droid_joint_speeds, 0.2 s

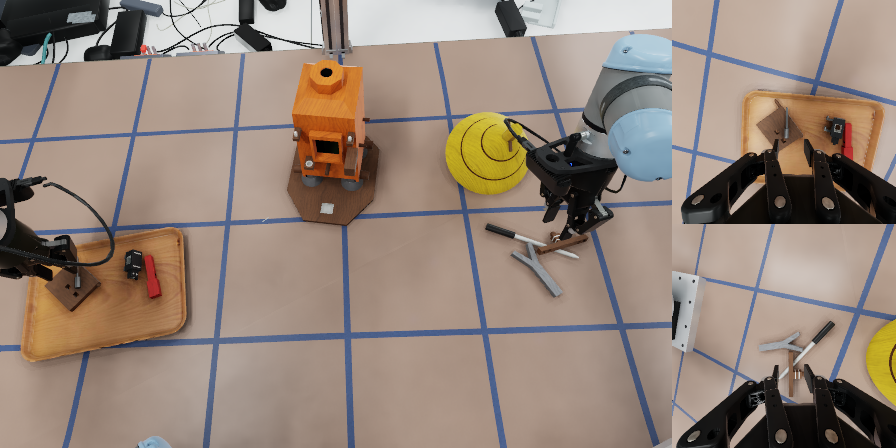R joints 75 -74 109 -109 -93 -123, 475 -383 87, -31 3 -95, 91 30 -29, 42. L joints -55 -95 -127 -47 89 20, 432 511 86, 0 0 -100, 24 -97 0, 42. Camera 166 -19 798, 42 4 -91, -3 -100 -5

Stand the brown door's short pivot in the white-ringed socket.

[0.00, 0.00, 0.00, 0.00, 0.00, 0.00, 0.52, 0.02, 0.00, 0.00, 0.01, 0.00, 0.02, 0.52]
